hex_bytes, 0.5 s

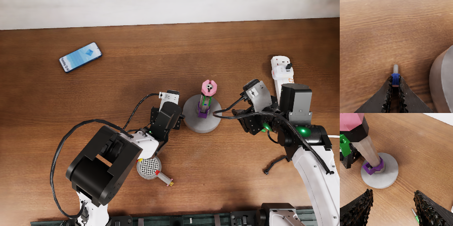R 204 730 292, -41 71 57, 81 1 58, 54. L -10 892 360, 15 64 76, 98 0 -20, 11. Camera 906, -1 94 35, 100 1 0

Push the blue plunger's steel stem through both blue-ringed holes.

6C9AB16D962F7F39CA6AD87B8745717F18717E4FFF
